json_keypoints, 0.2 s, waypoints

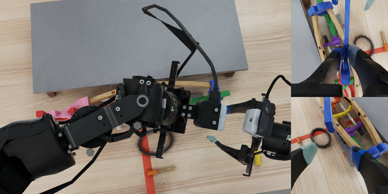R 239 -145 131, 38 82 -42, 91 -41 2, 53. L 261 -74 187, 7 -41 -91, -94 29 -20, 6. Camera 130 14 824, 26 -3 -97, -12 -99 0
{"right": {"points": [192.9, -243.6, 181.5, 205.4, -129.5, 130.7, 272.2, -159.8, 132.2]}, "left": {"points": [252.7, -25.0, 295.9, 248.6, -70.6, 184.3, 272.5, -78.1, 189.4]}}

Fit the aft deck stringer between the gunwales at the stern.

{"right": {"points": [188.9, -245.6, 179.9, 202.4, -131.7, 129.1, 268.2, -162.9, 128.8]}, "left": {"points": [281.2, -44.8, 287.7, 276.8, -88.0, 175.4, 296.4, -91.0, 177.5]}}
